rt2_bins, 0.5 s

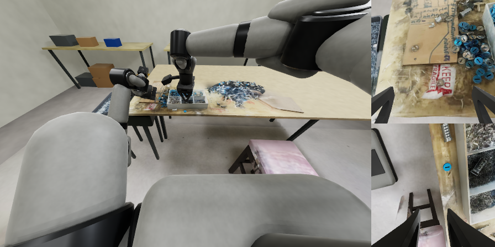R 527 49 133, 14 -3 -99, 97 -20 14, 30. L 595 279 116, 74 11 -66, -3 -98 -20, 89. Base. Camera 64 58 418, 70 -1 -71, -1 -100 0

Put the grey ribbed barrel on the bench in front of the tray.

0 128 128 128 128 128 128 172 128 128 128 128 128 128 2 147 129 128
